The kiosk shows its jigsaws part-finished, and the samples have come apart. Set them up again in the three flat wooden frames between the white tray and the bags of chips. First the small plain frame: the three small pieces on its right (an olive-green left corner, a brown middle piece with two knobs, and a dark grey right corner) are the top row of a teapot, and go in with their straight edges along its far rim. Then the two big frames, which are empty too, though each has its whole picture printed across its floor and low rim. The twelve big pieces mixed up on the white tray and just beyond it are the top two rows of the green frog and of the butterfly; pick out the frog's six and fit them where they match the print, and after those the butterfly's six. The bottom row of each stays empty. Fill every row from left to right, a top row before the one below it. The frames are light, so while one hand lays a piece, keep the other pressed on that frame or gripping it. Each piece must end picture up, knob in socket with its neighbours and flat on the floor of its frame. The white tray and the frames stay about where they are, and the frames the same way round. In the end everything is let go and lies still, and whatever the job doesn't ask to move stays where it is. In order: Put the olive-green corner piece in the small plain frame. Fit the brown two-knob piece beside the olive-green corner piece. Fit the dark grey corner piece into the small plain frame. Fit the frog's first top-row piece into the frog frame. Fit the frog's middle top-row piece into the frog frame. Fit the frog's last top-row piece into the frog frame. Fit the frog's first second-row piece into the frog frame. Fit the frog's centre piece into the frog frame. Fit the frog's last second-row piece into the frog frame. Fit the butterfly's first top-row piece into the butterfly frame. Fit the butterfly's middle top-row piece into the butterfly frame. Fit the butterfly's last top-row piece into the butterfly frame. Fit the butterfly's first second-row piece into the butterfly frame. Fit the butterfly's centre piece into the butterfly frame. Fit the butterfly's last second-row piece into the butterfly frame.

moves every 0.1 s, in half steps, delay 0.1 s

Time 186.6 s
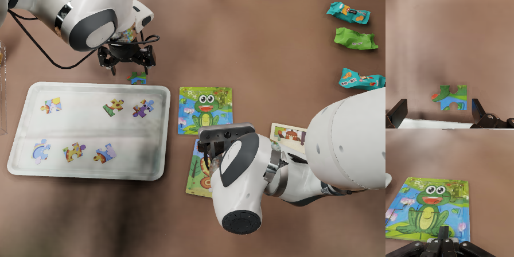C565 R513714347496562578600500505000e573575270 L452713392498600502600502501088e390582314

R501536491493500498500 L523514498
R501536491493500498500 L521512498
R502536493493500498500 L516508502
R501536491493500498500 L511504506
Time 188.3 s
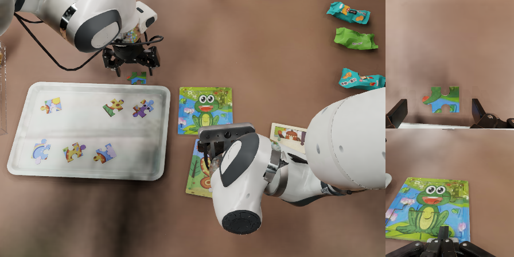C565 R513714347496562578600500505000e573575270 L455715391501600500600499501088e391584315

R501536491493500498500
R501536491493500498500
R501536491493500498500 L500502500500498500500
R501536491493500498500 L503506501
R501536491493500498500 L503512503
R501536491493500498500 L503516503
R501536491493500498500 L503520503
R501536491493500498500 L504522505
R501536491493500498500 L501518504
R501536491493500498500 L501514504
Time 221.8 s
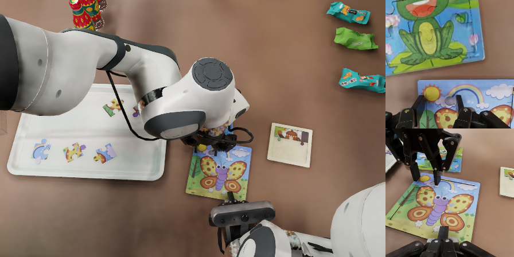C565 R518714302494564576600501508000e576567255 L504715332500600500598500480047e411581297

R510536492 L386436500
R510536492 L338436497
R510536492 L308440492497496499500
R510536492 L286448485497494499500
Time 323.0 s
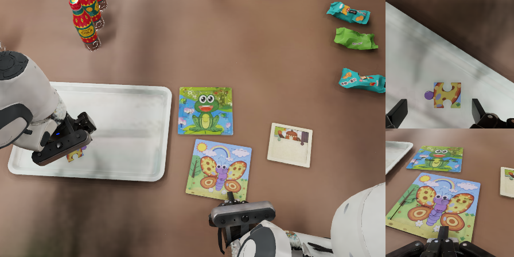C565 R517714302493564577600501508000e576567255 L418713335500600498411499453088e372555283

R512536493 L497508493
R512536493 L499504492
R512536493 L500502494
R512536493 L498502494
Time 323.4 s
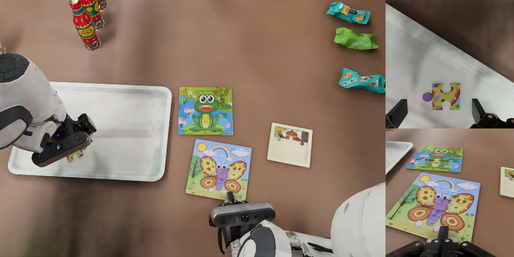C565 R517714302493564577600501508000e576567255 L418714335500600499411499454088e372556284

R512536493 L497502493
R512536493 L495502493
R512536493 L496502495
R512536493
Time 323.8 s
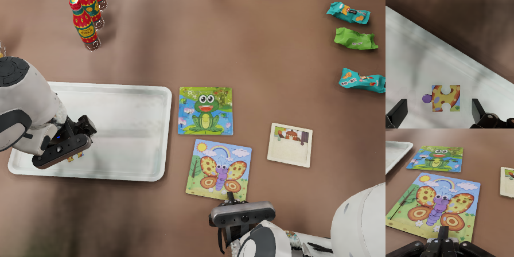C565 R517714302493564577600501508000e576567255 L418714334500600500411500455088e372556284

R512536493
R512536493
R512536493
R512536493 L501502502
R512536493 L503506503
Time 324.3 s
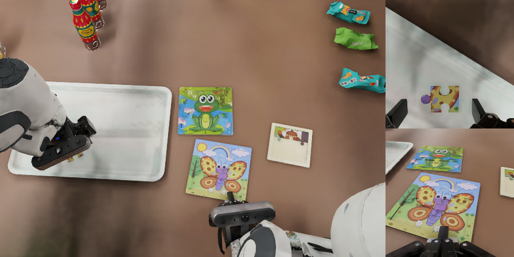C565 R517714302493564577600501508000e576567255 L418714334500600500411500455088e372556285

R512536493 L504510505
R512536493 L506516504
R512536493 L508518503
R512536493 L508518503
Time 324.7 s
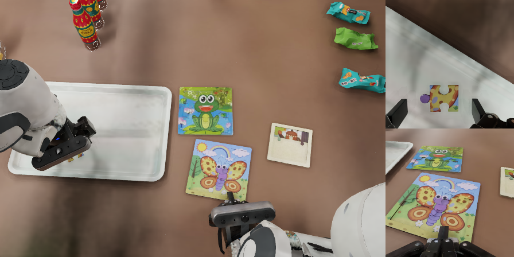C565 R517714302493564577600501508000e576567255 L417715334499600501411500455088e372556285

R512536493 L507514502
R512536493 L506510500
R512536493 L505506502
R512536493 L506504504
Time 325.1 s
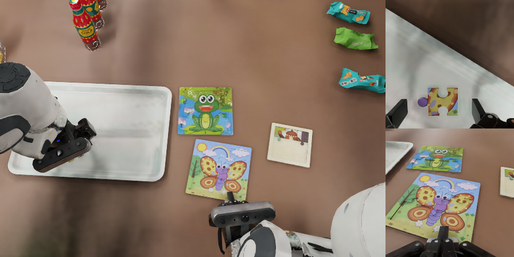C565 R517714302493564577600501508000e576567255 L417717334499600501411500455088e372557287

R512536493 L506504504
R512536493 L506504504
R512536493 L506504504
R512536493 L506504504
R512536493 L506504504
R512536493 L503502503
R512536493
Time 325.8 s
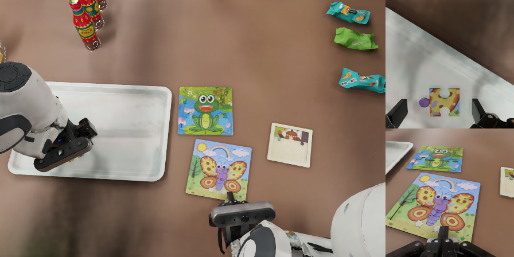C565 R517714302493564577600501508000e576567255 L418717334500600500411500455088e373557288

R512536493
R512536493
R512536493
R512536493
R512536493 L497498499498500501481
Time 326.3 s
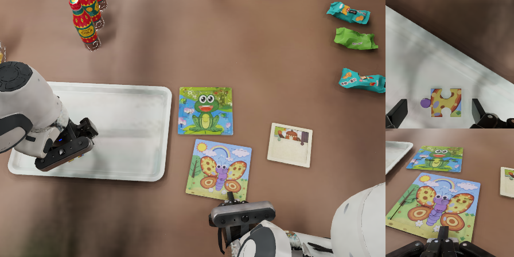C565 R517714302493564577600501508000e576567255 L418717334500600500411500454088e373557288

R512536493 L497498499498502501481
R512536493 L497498499498502501484
R512536493 L497498499498502501495
R512536493
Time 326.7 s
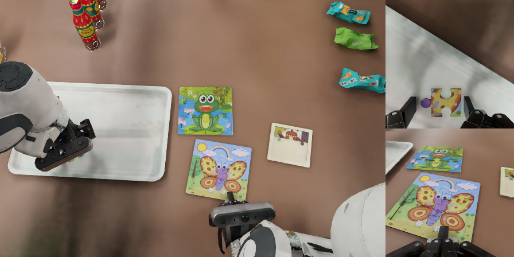C565 R517714302493564577600501508000e576567255 L418717334500600500411500455069e373557288

R512536493
R512536493 L497498499500500500492
R512536493 L499500498500500500492
R512536493 L499500498500500500492
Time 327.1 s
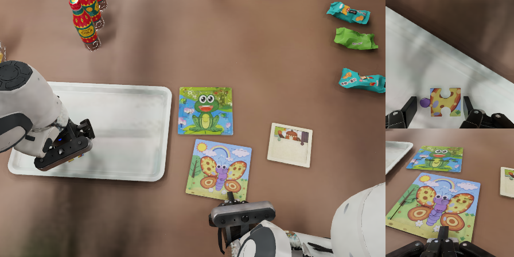C565 R517714302493564577600501508000e576567255 L418717334500600500411500455060e372557288

R512536493
R512536493 L499500498500500500460
R512536493 L499500498500500500460
R512536493 L499500498500500500460
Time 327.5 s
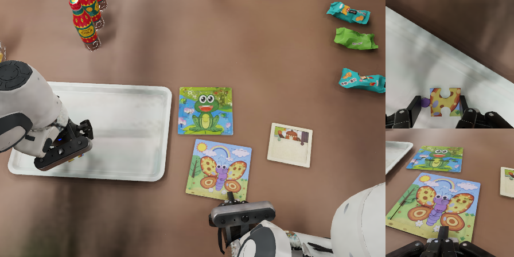C565 R517714302493564577600501508000e576567255 L418717334500600500411500455056e372557288

R512536493 L499500498500500500460
R512536493 L499500498500500500460
R512536493
R512536493
R512536493
R512536493
R512536493
R512536493
R512536493
R512536493 L514482497
R512536493 L528464494
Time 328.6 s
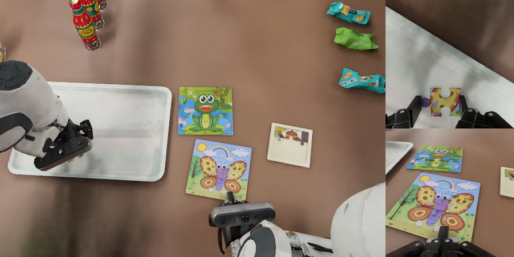C565 R517714302493564577600501508000e576567255 L418717334500600499411500455056e373557288

R512536493 L564450488500476500490
R512536493 L590442488503452501490
R512536493 L622444489503426503490
R512536493 L600458493503438503490
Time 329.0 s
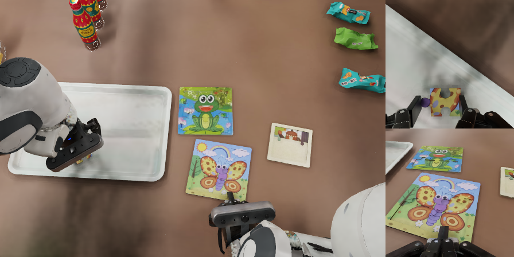C565 R517714302493564577600501508000e576567255 L429711331501600498420500440056e375556283

R512536493 L620466487501424504490
R512536493 L627474489501412502490
R512536493 L606484495500426500490
R512536493 L626490492500418500490
